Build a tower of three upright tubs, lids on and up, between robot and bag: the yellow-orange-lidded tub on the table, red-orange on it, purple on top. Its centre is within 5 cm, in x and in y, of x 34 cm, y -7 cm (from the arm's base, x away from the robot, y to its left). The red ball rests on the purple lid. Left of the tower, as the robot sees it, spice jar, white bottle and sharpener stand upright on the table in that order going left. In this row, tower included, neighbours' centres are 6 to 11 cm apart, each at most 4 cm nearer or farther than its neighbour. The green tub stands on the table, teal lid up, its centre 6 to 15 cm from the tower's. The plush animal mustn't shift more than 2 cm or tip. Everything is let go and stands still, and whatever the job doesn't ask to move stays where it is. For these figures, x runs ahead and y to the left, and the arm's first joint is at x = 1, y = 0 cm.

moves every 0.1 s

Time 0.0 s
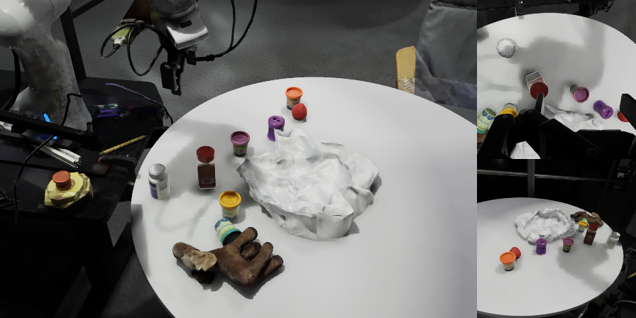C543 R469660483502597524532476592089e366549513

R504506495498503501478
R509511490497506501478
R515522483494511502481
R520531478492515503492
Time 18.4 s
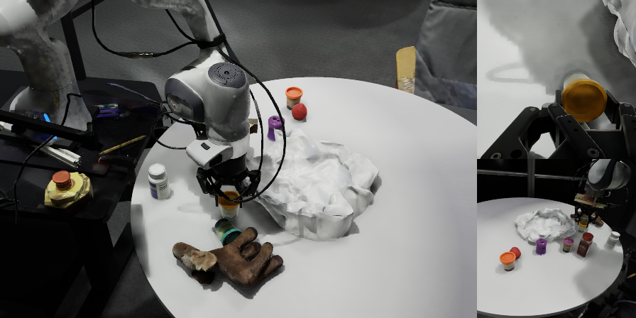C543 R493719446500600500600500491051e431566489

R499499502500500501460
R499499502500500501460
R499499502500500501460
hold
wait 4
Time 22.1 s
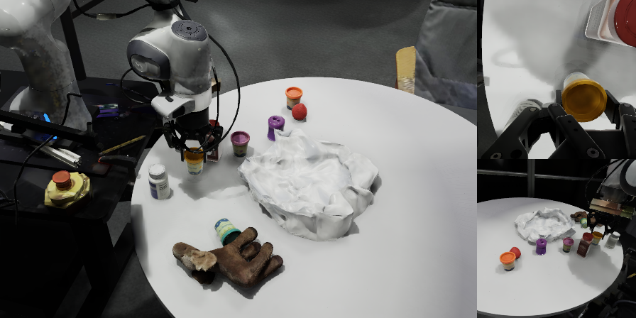C543 R471713477497600501600503492051e414554502

R499510510499501497490
R502509507499501497490
R504511505499501497490
R505513502
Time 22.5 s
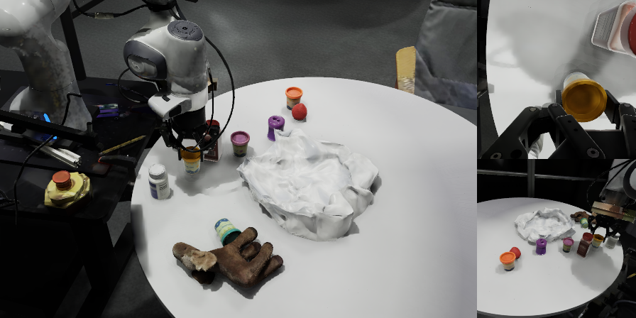C543 R469715480497600501600503492051e414554503

R506514501
R506515500
R507513500
R507510499
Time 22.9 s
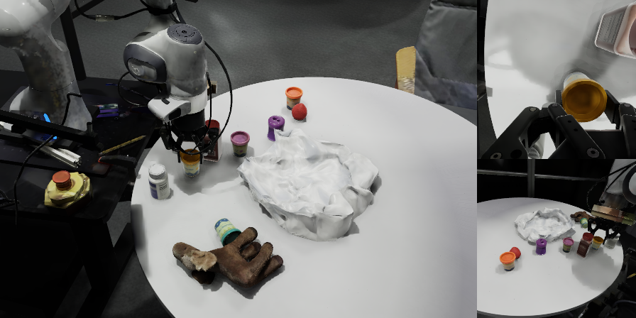C543 R469717480497600500600503492051e417555502

R508507499
R508505498
R509505498
R509505498
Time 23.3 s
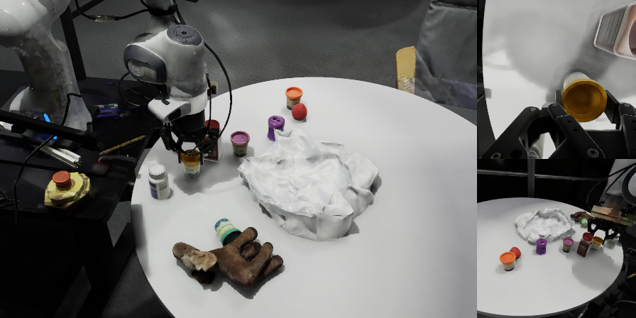C543 R469718480498600500600502491051e418555502

R507505498
R504504497
R502502496
R501501496
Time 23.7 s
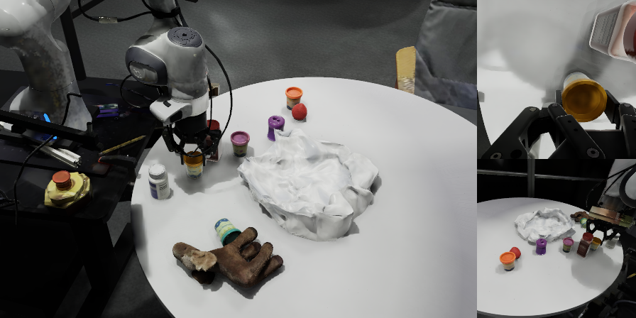C543 R471719480499600500600501490051e420556502

R501499498
R500499500
hold
hold
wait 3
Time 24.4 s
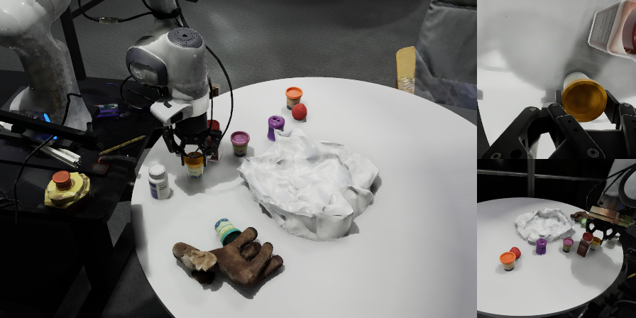C543 R471719480500600500600500491051e420556501

R499499501500500500517
R499499500500500500517
R499499500500500500517
R499499501500500500510
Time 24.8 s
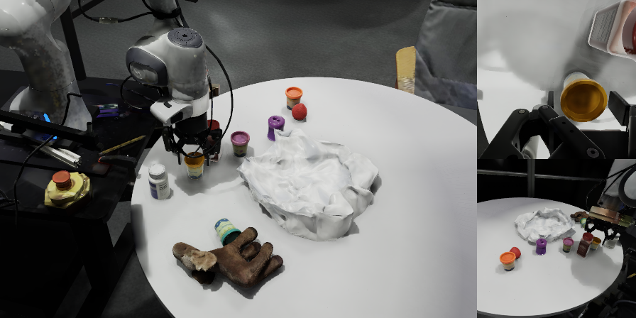C543 R471719480500600500600500491068e420556501

hold
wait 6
R499487500500499500500
R500475500500498500500
R504454504500493500500
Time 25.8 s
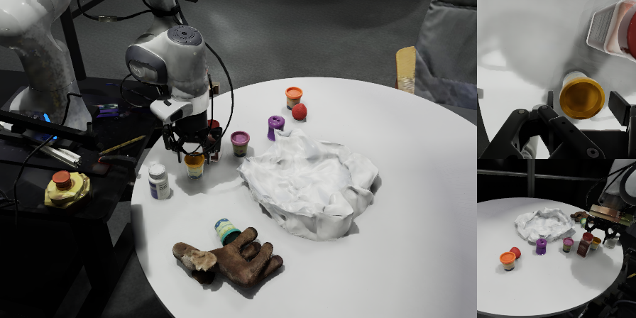C543 R471716480500600500600500492068e416555502

R508435507500489501500
R522433518500486500500
R535437527500485500500
R541458531499486500500
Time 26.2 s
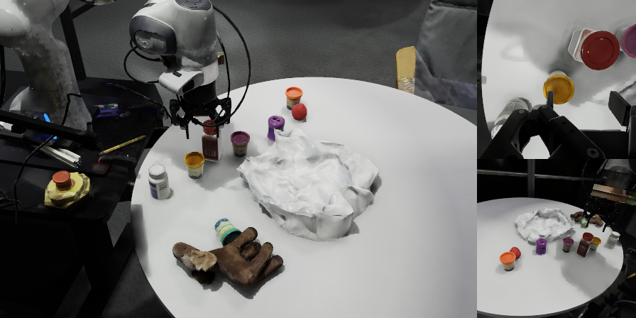C543 R479699485501600501600498504068e402549507

R543478530499488502500
R541495527498489503500
R532503517499492503500
R534509516499493504500
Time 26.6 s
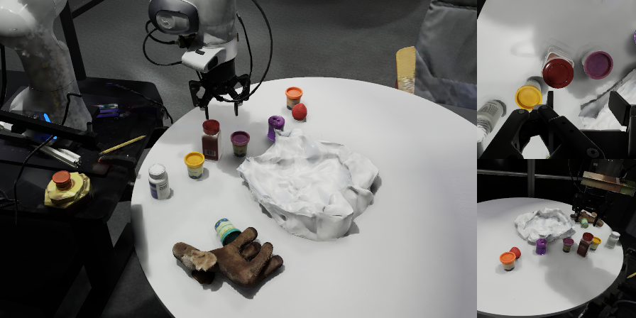C543 R489693494503600501599497516068e402549509

R537511518499493504500
R542511522499492503500
R536510518499493503500
R537511519499493503500
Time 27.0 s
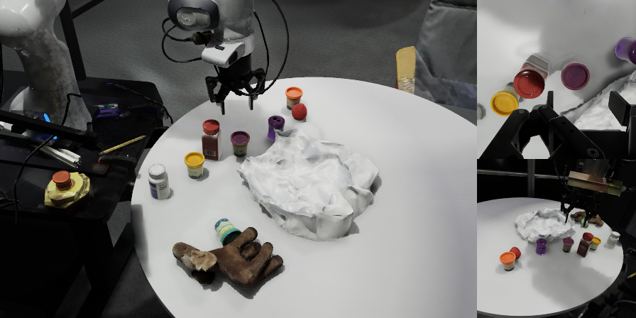C543 R499694501503600501597497523068e409551510

R539511520499492503500
R544510523499491503500
R537510518499492503500
R537512518498492504500
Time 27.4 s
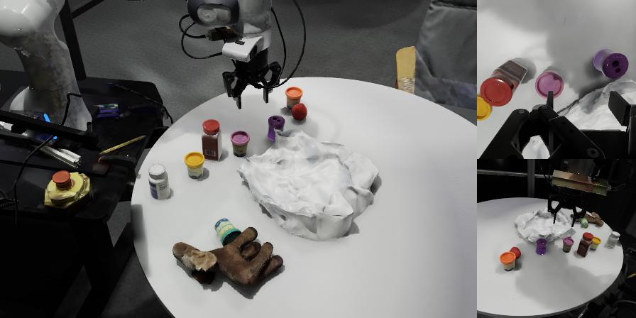C543 R508694508503600501595497530068e416554511

R535514516498493504500
R534514515498493503500
R532514513498493503500
R528514510498494503500
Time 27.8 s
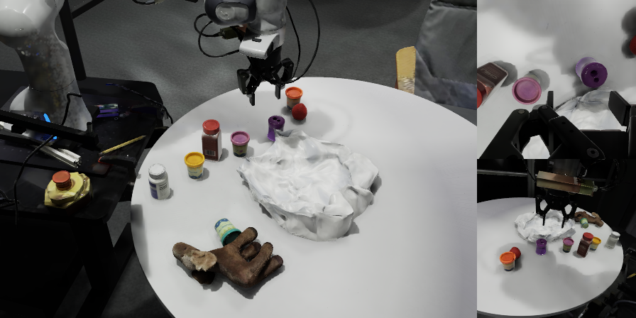C543 R516696513502600502594498535068e423557512

R521512506498495503500
R517513503498496503500
R513514501498496502500
R512515501498496502500
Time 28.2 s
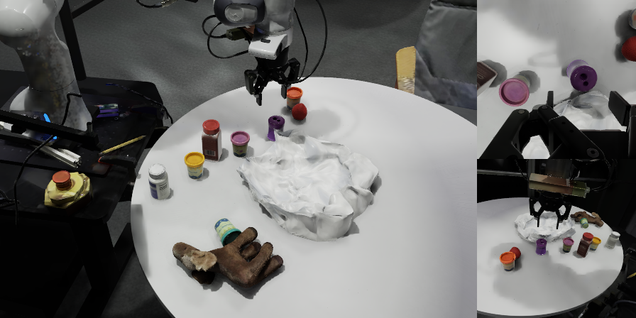C543 R520698515501600502592498538068e427559512

R511516501498496502500
R512516501497496502500
R512516501497497502500
R512515501498497501500
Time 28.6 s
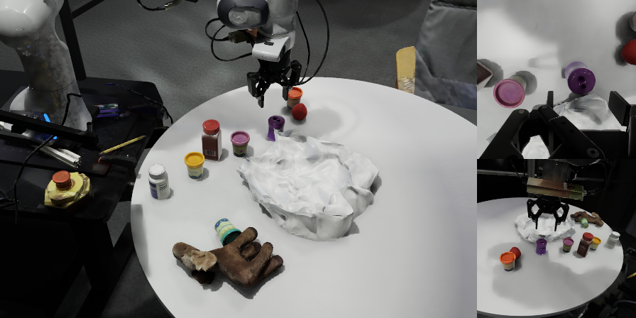C543 R521700516501600502591499541068e429560512

R510512500498498501500
R509510499498498501500
R508509498
R508508498
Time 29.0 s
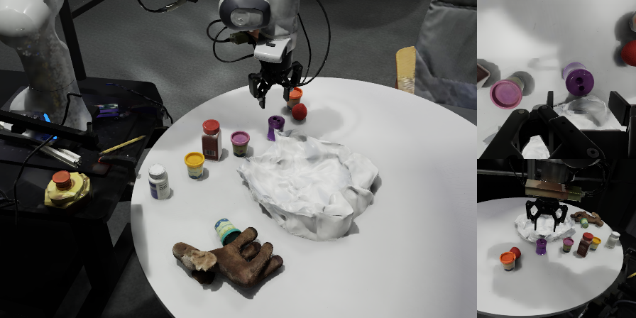C543 R522701517500600502591499541068e430561512

R507508498
R507508498
R506508498
R504506499
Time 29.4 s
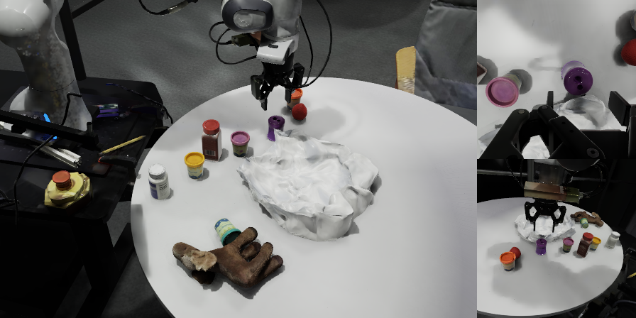C543 R523702516500600501590500543068e432562512

R502503499
hold
R499498500
R498497500
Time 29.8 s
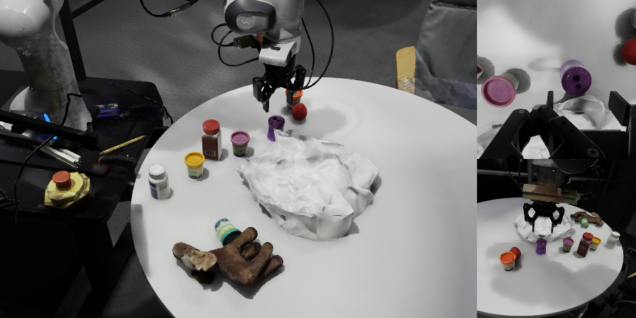C543 R524703516500600500590500543068e433563512

R497498500
R497498499
R498498499
R498498499
R498497499
R498497499
R498497499
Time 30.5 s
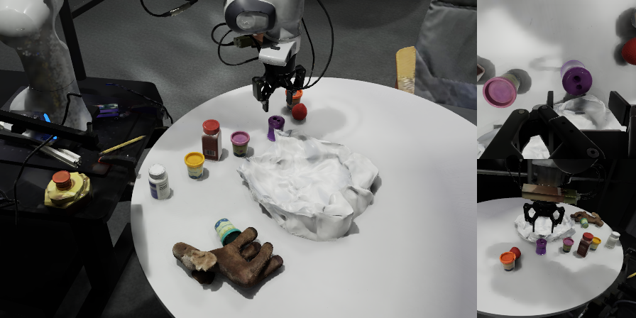C543 R524703516499600500591500542068e433563512

R498498500
R498499500
hold
R498500500
R498501500
hold
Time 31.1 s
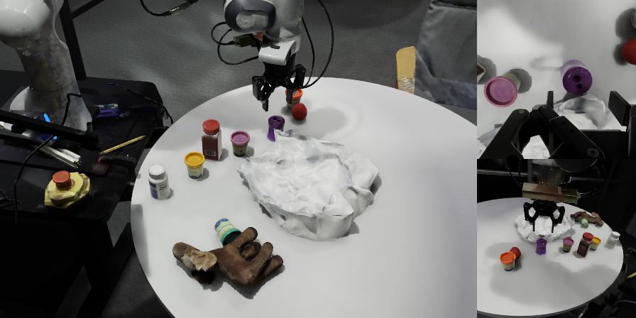C543 R524703516499600500591501542068e433563512

hold
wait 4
R501509500
R501518501
R502527501
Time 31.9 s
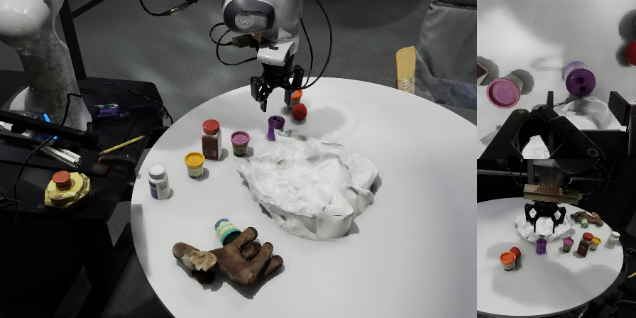C543 R522704516499600500591501542068e433563512

R504532502
R506534502
R507531501
R508526501
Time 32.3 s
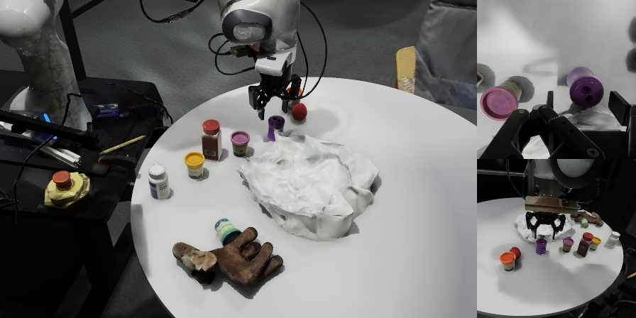C543 R521711517498600500590501543068e436566513

R509521501
R509518501
R510517501
R510517501
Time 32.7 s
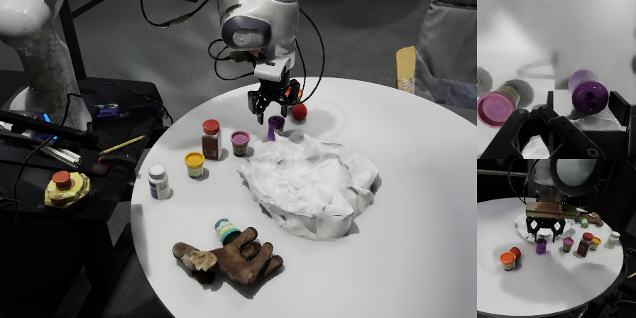C543 R521714517498600500590501543068e438567513

R510518501
R511516501500501499488
R510513500500501499488
R510511500500501499491
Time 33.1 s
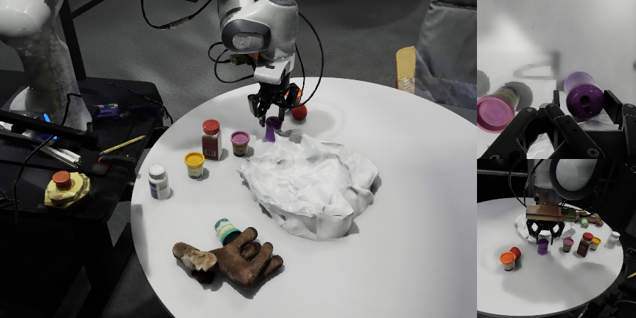C543 R521716517498600500591502542056e439568513

R511510500
R511509501
R511509501
R509508501
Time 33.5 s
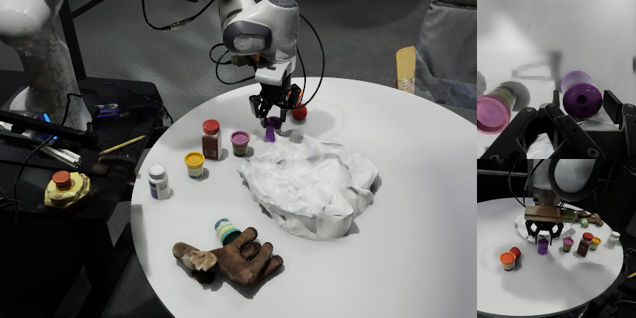C543 R522717517499600500591501542056e440569513

R506506500
R504504500
hold
R500498500500500500460
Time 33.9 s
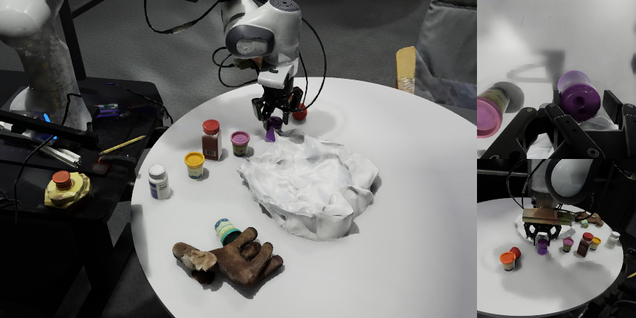C543 R524719517499600500591501542054e442571513

R499497500500500500460
R498497500500500500460
R498498500500500500460
R498498500500500500460
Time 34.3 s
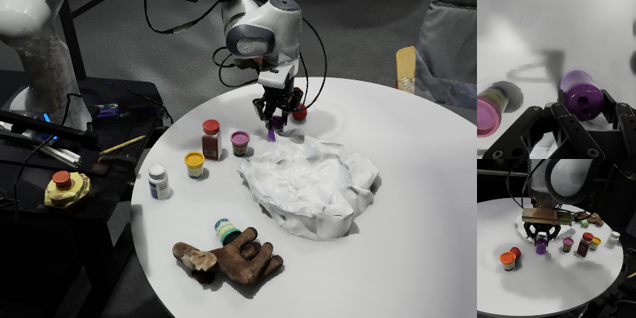C543 R524719517500600500591500542046e442571513

R498498500500500500460
R498498500
R498498500
R498498500
R498498500
R498498500
R498498500
R497498500
R497499500
R498499500
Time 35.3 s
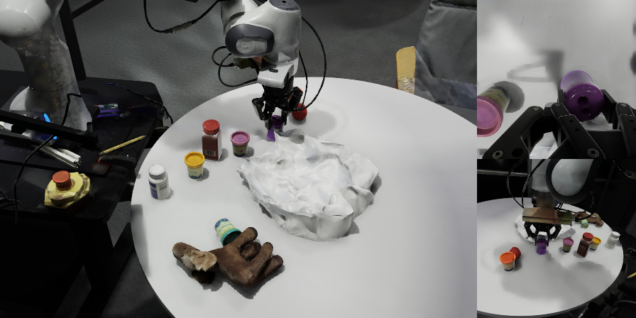C543 R524719517500600500591500542046e442571513

hold
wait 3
R499491501
R498482502
R487476510
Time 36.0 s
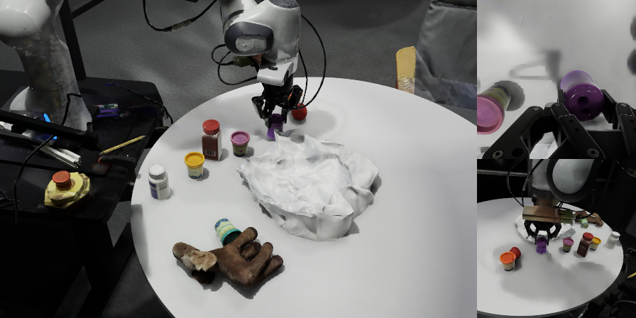C543 R524717517501600500591499542046e440569513

R475474518
R466475523
R459481527
R456487528
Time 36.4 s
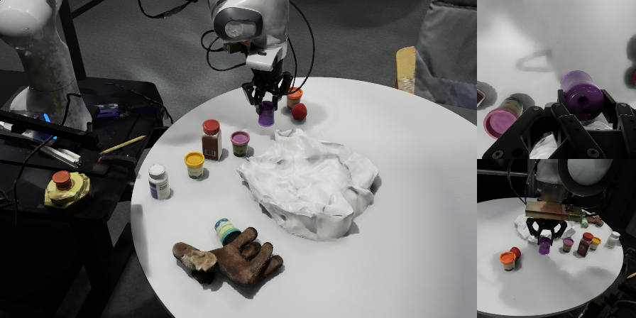C543 R516711524500600500591500542046e433564515

R456492527
R457497527
R461500527
R465502525
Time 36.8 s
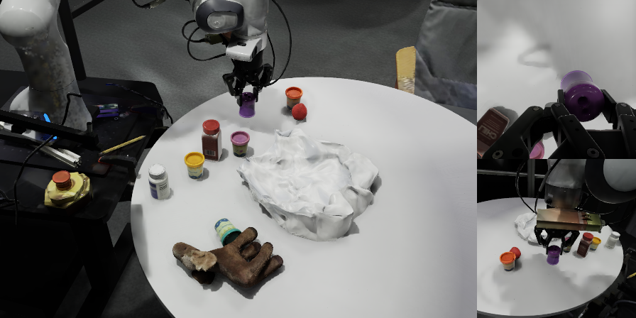C543 R504710533499600500591501542046e427559518

R474502519
R481506514
R487509510
R491511508
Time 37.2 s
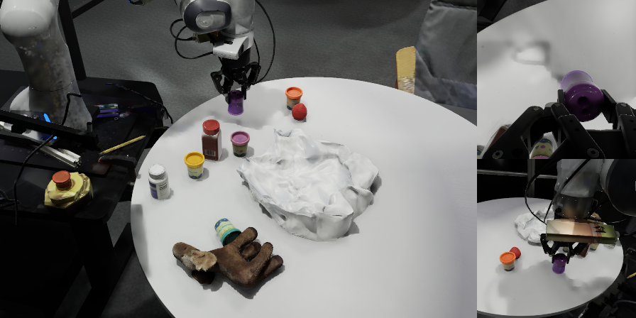C543 R497712537499600500591501542046e425558520

R494511508
R496511508
R499510507
R501512505
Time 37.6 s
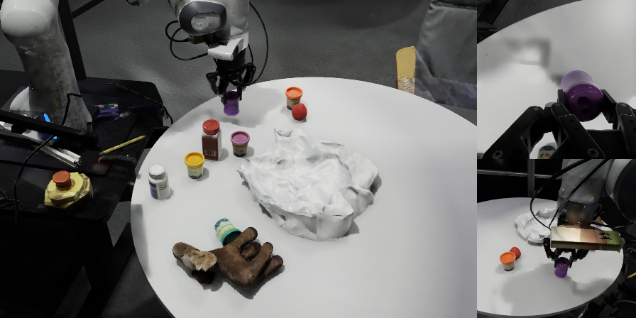C543 R494714538499600500591501542046e425558520

R503514504
R504516503
R505515503
R505513502
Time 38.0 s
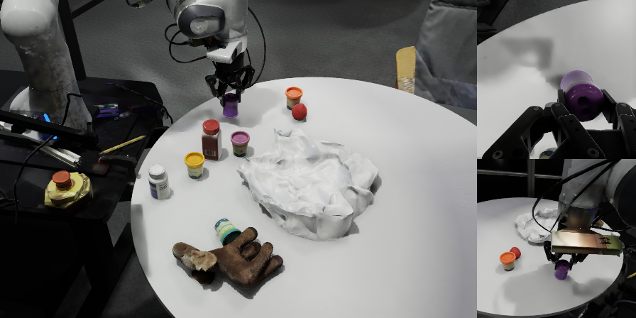C543 R493716539499600500591501542046e427559521

R506510502
R507507502
R507506502
R507506502
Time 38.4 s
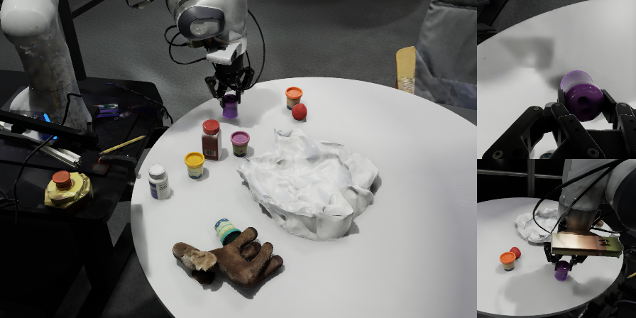C543 R493717539500600500591500542046e427560521

R507505502
R506505502
R504503501
R503502501
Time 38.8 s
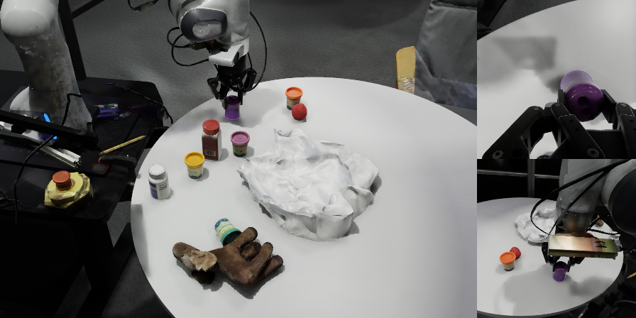C543 R495718539500600500591500542046e429561521

R501500500
hold
R499498500
R499498500
R499498500
R499498500
R499498500
R499498500
R499498500
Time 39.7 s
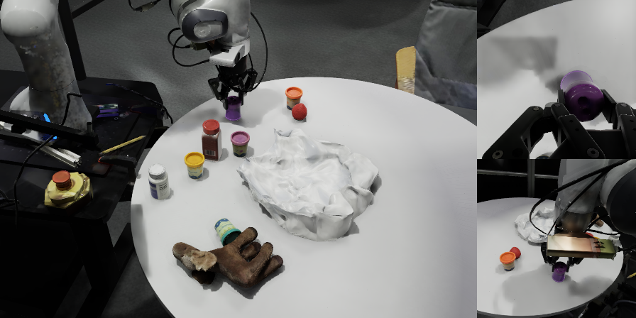C543 R495719539500600500591500542046e430561521

R499498500500500500517
R499498500500500500517
R499498499500500500517
R498498499500500500511
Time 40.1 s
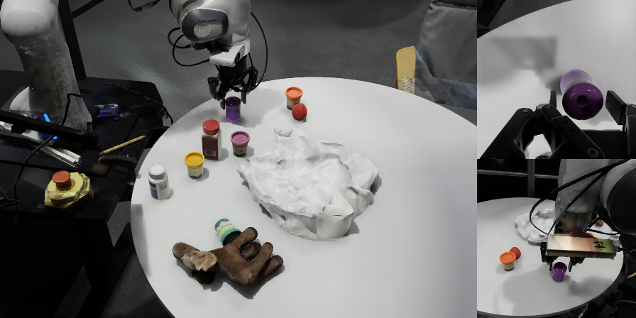C543 R495718539500600500591500542062e430561521

R498499499
R498500499
R497500499
R497500499
R497500499
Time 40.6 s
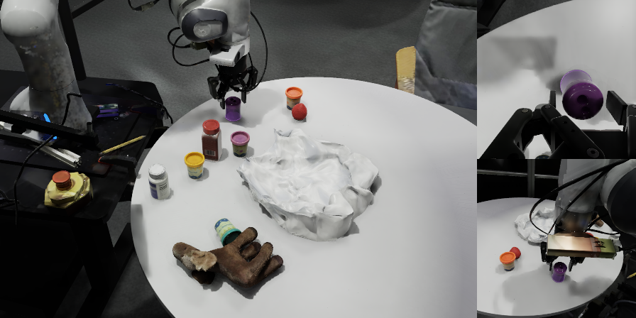C543 R495718539500600500591500542063e429561521

hold
hold
hold
R501489500500499500500
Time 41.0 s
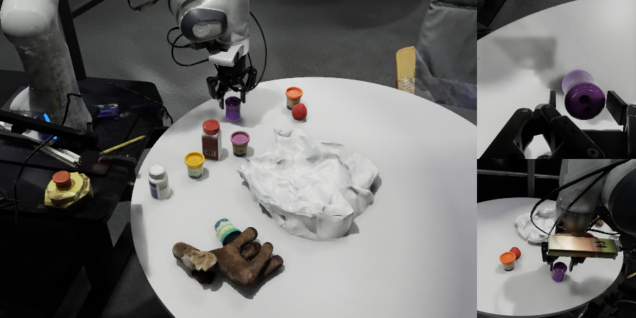C543 R495718539500600500591500542063e428561521

R501479500500498500500
R511461503500494500500
R520447504500489501500
R533453507500488501511
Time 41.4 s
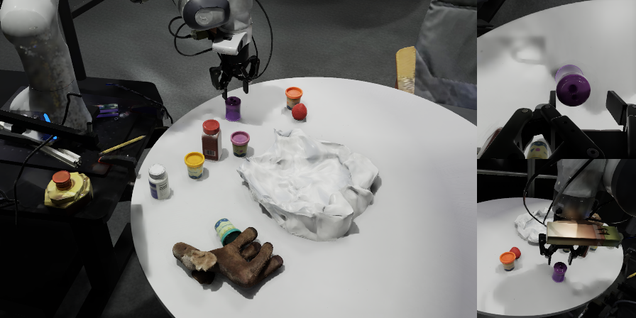C543 R498708540500600500589500546064e424558520

R543465508500488501511
R547480511500488501507
R535495509501491502500
R538506510501491503500
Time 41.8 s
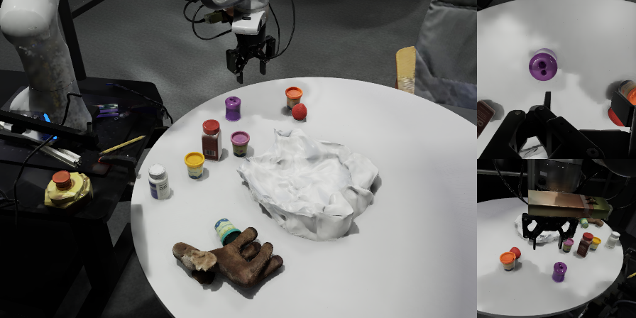C543 R509698542502600499584499554073e422557520

R542513511501490503500
R550515513501489503500
R542515512501492503500
R542516512500492503500
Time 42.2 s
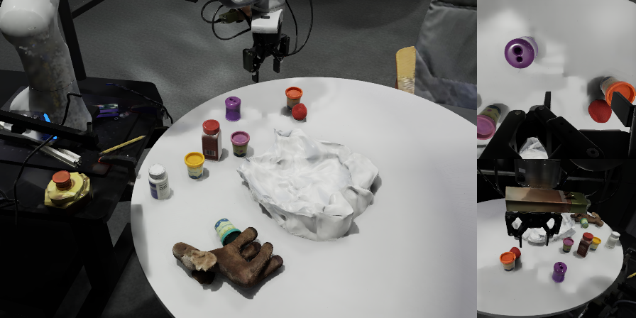C543 R519699544502600499580499560073e428560521

R540516512500492503500
R540515512500491502500
R537514511501492502500
R532514510501492502500
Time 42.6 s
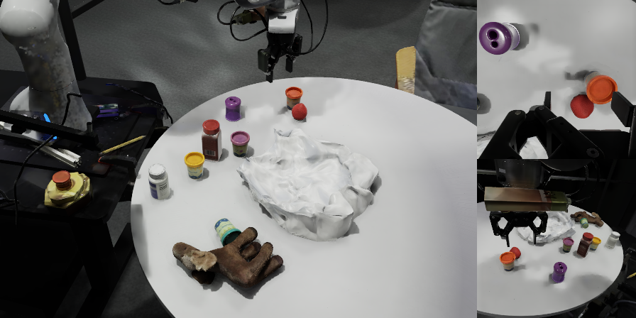C543 R528700546502600499576499565073e434565522

R524513508501494503500
R520512507500495503500
R518511507500495502500
R517511507500495502500
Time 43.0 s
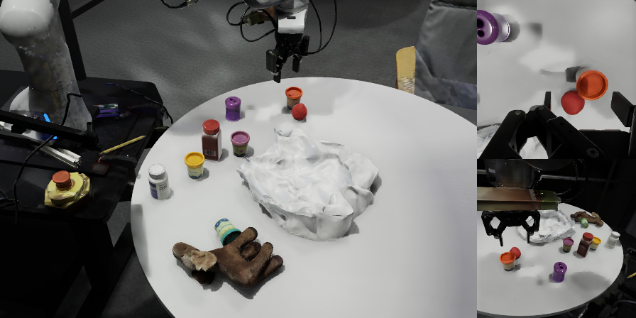C543 R533701547501600499574500567073e438568522

R516511507501495502500
R516511507501495502500
R516511507501495502500
R514511506501496502500
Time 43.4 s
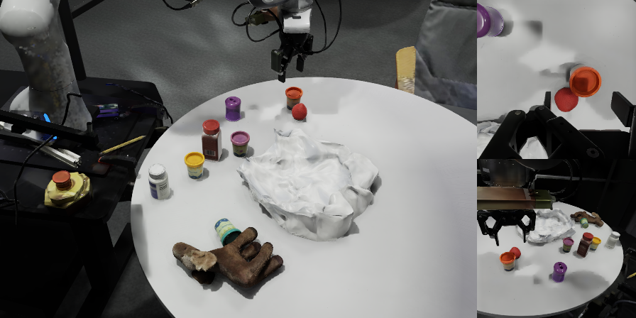C543 R536701548502600499573499568073e439569522

R511511506501496502500
R508511505501497503500
R506511505501497503500
R506510504501497502500
